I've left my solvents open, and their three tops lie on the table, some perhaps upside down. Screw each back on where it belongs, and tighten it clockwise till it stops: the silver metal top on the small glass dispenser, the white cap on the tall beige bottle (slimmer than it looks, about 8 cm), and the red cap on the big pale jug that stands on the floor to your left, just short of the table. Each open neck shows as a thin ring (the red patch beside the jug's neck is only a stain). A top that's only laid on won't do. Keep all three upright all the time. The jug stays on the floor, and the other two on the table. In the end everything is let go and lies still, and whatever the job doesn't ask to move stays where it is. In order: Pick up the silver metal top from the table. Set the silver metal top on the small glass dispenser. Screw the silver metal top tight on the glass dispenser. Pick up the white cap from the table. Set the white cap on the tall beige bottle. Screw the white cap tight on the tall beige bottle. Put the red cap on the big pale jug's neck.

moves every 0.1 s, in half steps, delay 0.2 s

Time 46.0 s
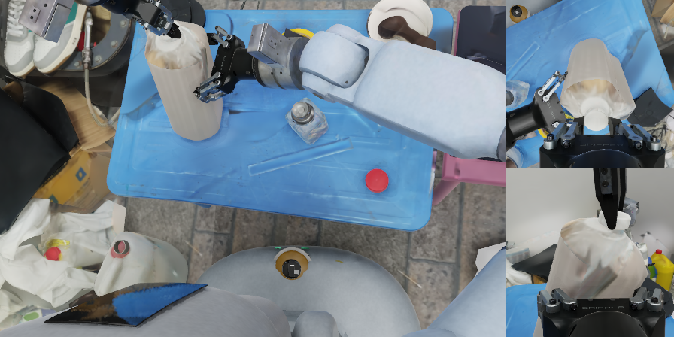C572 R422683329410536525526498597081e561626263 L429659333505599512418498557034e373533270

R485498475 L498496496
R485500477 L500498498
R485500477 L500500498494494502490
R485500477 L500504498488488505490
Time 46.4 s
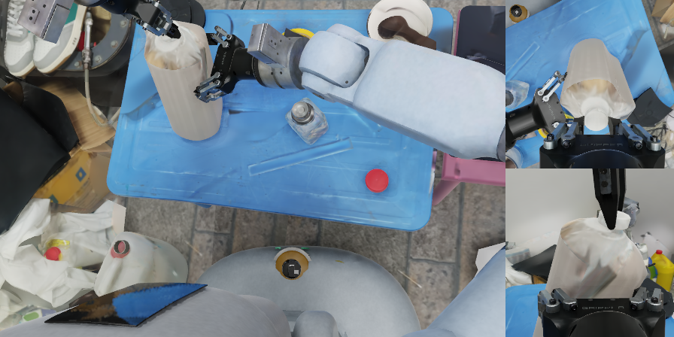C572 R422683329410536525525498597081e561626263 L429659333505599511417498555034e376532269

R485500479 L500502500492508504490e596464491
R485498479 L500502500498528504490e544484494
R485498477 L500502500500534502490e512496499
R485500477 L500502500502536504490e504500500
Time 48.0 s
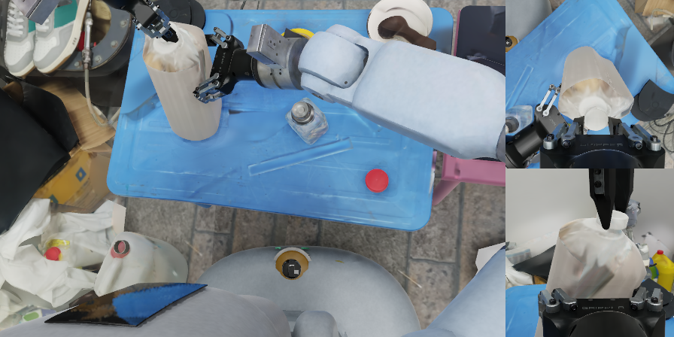C572 R422683329410535524525498597080e561626263 L429659332500600503437498578034e387528269

R489500483 L498498498498508500490
R491500484 L502498502
R491500484500498500524 L502498504502500500529
R493500486500498500525 L504496504502500500529
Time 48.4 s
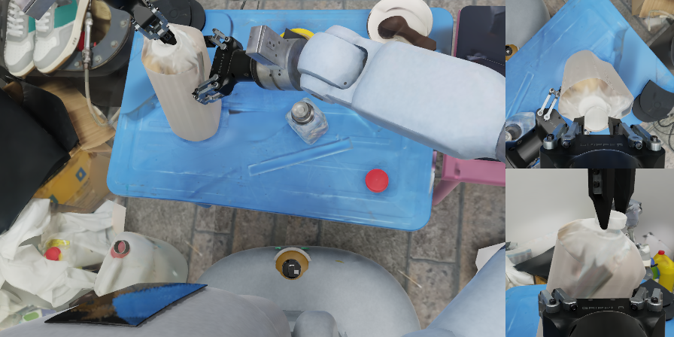C572 R421683328409535524525498597080e560626263 L428659331500600502438498578034e389528269

R495500488498498500520 L504496504500500500523
R508506508500502498507 L504496502500500500506e514496497
R509504510 Le512496497
R506502506
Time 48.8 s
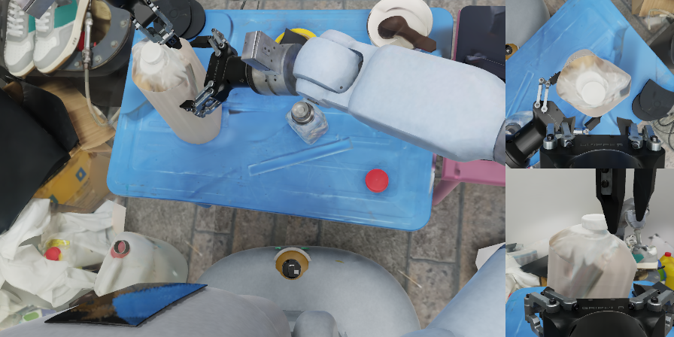C572 R420683325409535521522499597103e560627263 L429659332500600503438498578061e389528269

R504502504
hold
hold
hold
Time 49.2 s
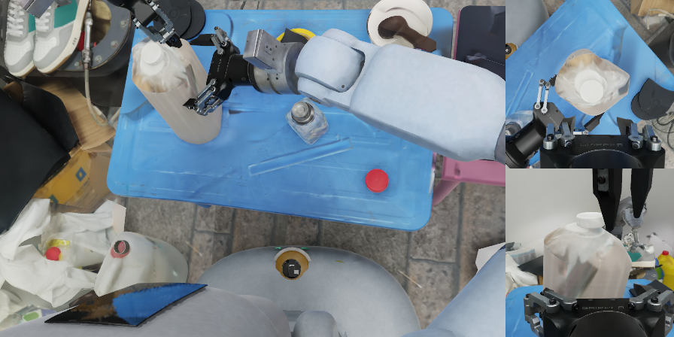C572 R420683326409535522523499597103e560626263 L429659332500600503438498578061e390528269

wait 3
R498500498 L500488498502496498500
R498498496 L500474498502492498500
R496498492 L494464500510470493500
R494498492 L492462498516450491500
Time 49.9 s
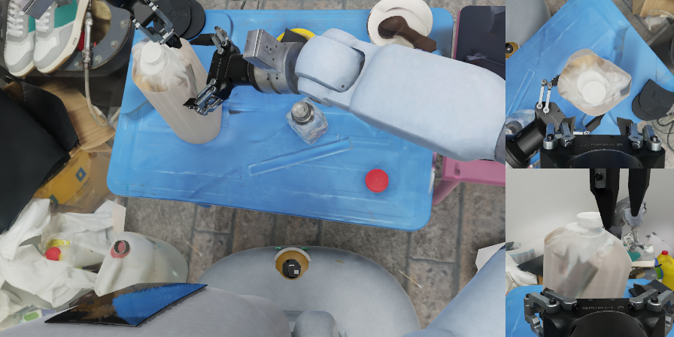C572 R420683326409536522523498597103e560626263 L429657331501600504435498576061e390525266

R494498492 L483470491515438489500
R494500494 L485478491513434487500
R494500494 L479484487509432485500e462480462
R496500494 L481484489507430484500e438492471
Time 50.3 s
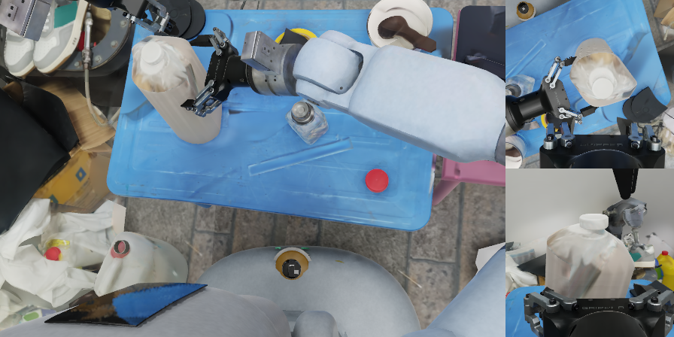C572 R420683325409535523523498597103e560626263 L428650331507598516409500541061e390519257

R494500494 L493488484501428478500
R494500494 L495488484499430480500
R494502494 L485492489497428482500e445506489
R496502496 L485494489493428484500e426516498
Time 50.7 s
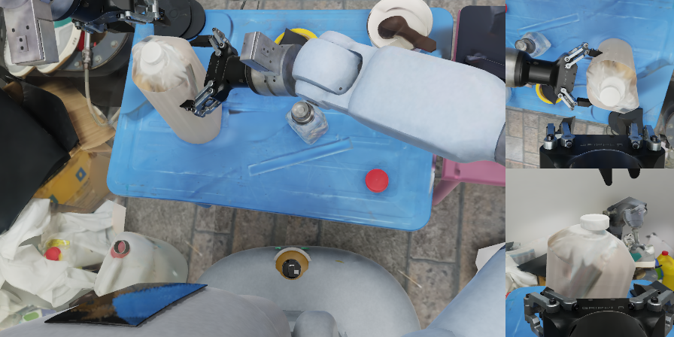C572 R419683325409535523523498597103e560626263 L425647329511597523402514488061e383516252

R496500498 L499496484487430481500
R496500498 L499496486485430485500
R496500500 L492500492481430491500e475520521
L492502494478432495500e472530534
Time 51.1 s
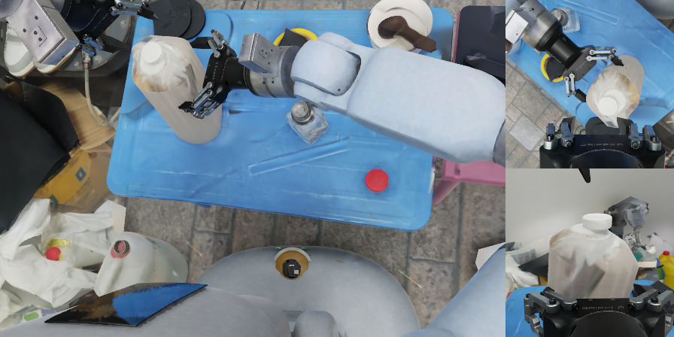C572 R419683325409535522523498597103e560627263 L422647326509597520425520438061e376518251

R496502500 L502510494474440497500
L500514498472446503500
L500518504478464507500e509532550
L500518506486482505500e494534542
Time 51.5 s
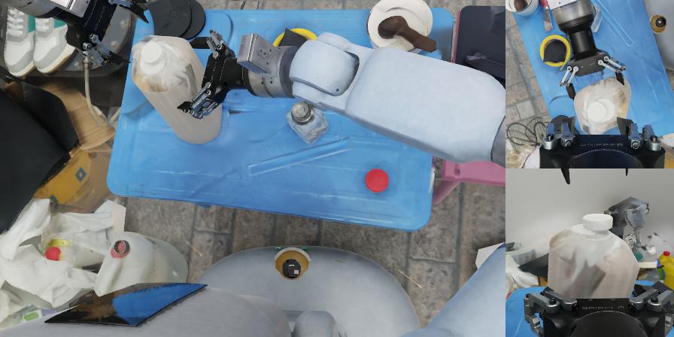C572 R418683324409535522523498597103e560627263 L420649323503600504461505408061e375522257

L508510502494492500500
L504502504
L504498502
L504500502
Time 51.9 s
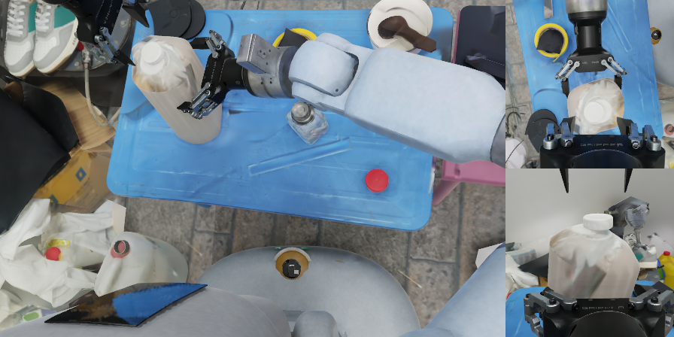C572 R418683325409535522523498597103e560627263 L419651323500600499469499405061e376525262

hold
hold
hold
hold
hold
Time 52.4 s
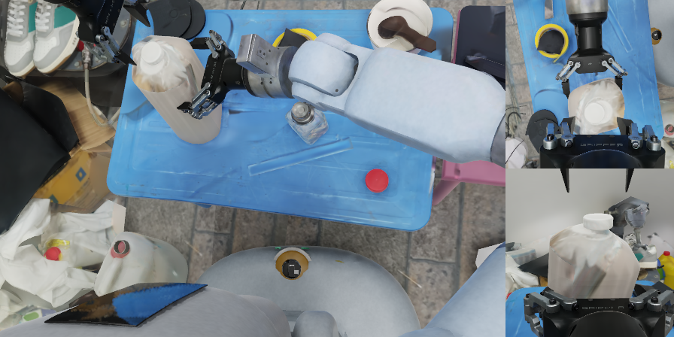C572 R418683325409535522523498597103e560627263 L420651323500600499469499405061e376526263

L500506502
L500514502500502498500
L500530502e481526521
L500544500e478534529
L504540496
L502526494
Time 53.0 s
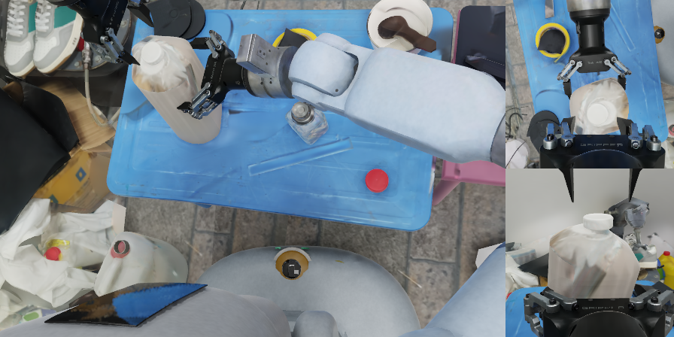C572 R418683325409535522523498597103e560627263 L420656325501600500469500405061e375528265

R500500500500500502460 L500512498498500500460
R500500500500500502460 L498506496498500500460e484514507
R498498500500500500466 L498502498500500500468e484510505
R498498500500500500480 L502500500500500498486
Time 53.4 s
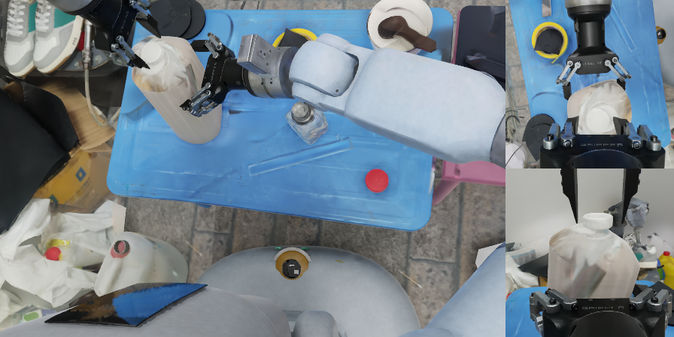C572 R418683324409535522523499597081e560627263 L420660324500600498468498405034e373531268

R498498500500500500482 L502500500500500500486
R498498500500500502482 L502500500500500500486
R498498500500500502483 L502500500500512500490
L502502500500524500490
L500500500500500500490
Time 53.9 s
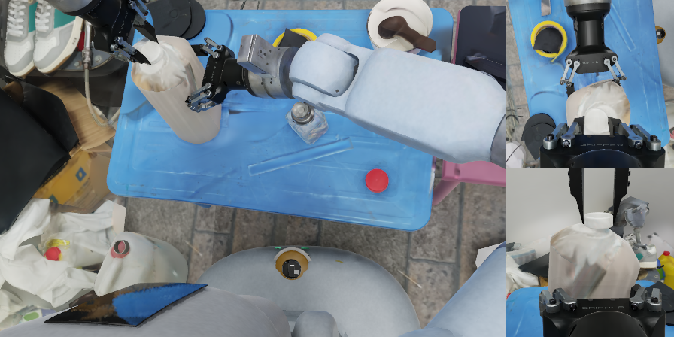C572 R418683325409535522523498597078e560627263 L420660324501600498466499406034e372532268

L500500500500500500490
L500500500500506500490
hold
hold
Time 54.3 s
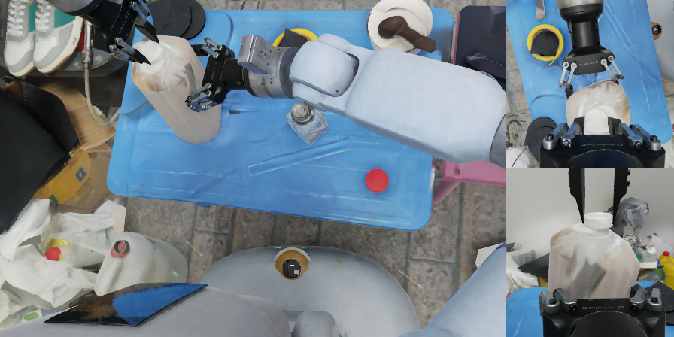C572 R418683325409535522523498597078e560627263 L420660324500600498461499408033e372532268

hold
L500500500500512500490
L500502500500524500490
L500500500500500500490
L500500500500500500490
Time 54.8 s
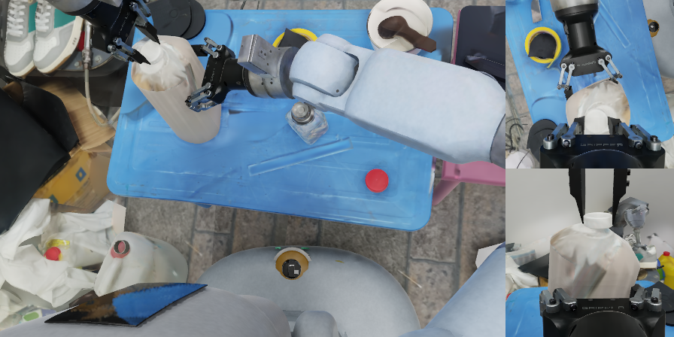C572 R418683325409535522523499597078e560627263 L420660324501600498454499411033e372532268

L500500500500506500490
hold
R500498500500500500527 L500500500500500500530
R502498500500500500527 L500498500500500500530
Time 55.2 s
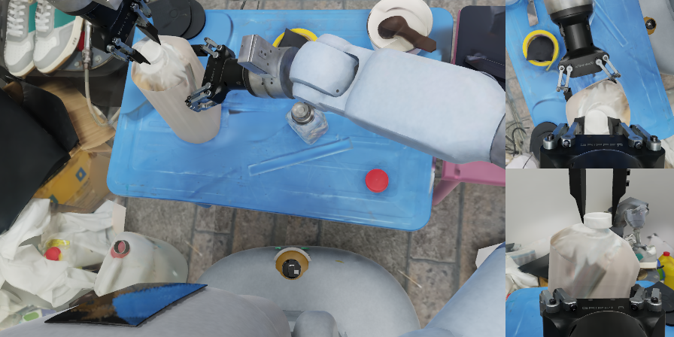C572 R418683325409535522523499597078e559627263 L420660324501600498454499411033e372532268

R502498500500500500522 L498498500500500500524
R502500500500500500507 L498498500500500500507
hold
hold
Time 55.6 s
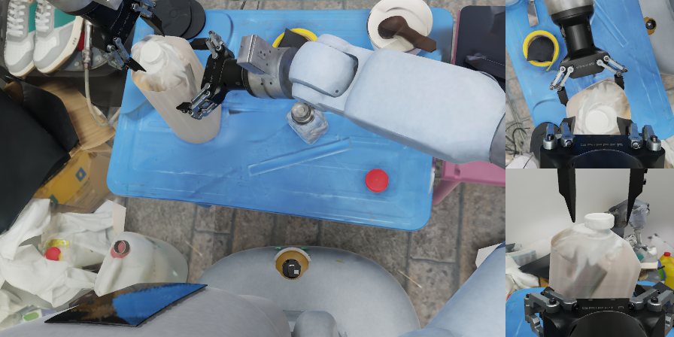C572 R418683324409535522523499597103e560627263 L420660324501600498454499411062e372532268

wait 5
R518494497 L500486498
R534488492 L502470498
R569482484498508496500 L525466483499498490500
R593478473498514496500 L546470470497496480500e455506482
R614480462498522494500e583466400 L571498444495492472500e440526493
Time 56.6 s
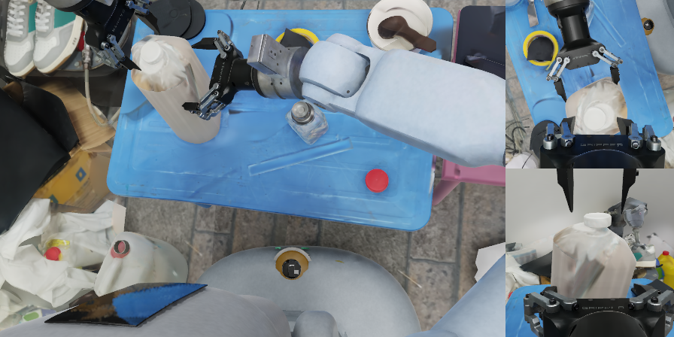C572 R426681323410536524525499597103e566624257 L422655323503600498455499411062e369532266

R620484452496526492500e580464382 L590522429492488466500
R619488446493528490500 L598544415490486466500
R617490448493530490500 L598552417490484468500
R617492446494532492500 L596558413491482472500e464570534
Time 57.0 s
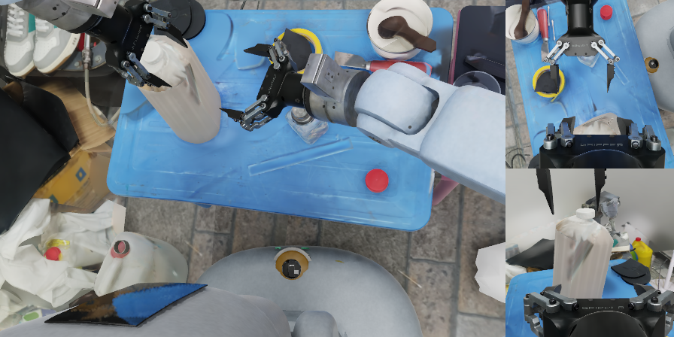C572 R452679316418542540543499590103e581614237 L438657312526597496464506407062e360538266

R617494446494534492500 L594560415489480477500e472578542
R615496442492534492500 L596558415487478479500
R615496444492534492500 L594560419489478483500
R617498446494534492500 L588560423489476487500
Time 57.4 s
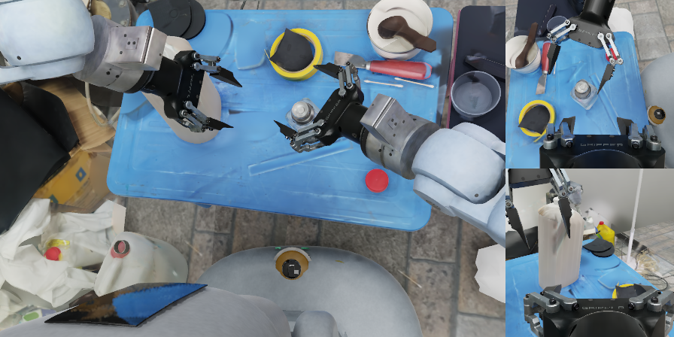C572 R478677307434548557565499576103e589598215 L457669297544590497482505402062e356550273

R619500446494534494500 L586562423487476491500
R619502446494536494500 L585560431488472495500
R621502446494536494500e478392455 L583560434488470499500
R619502446494536494500e473394473 L579562440490468505500e603568557
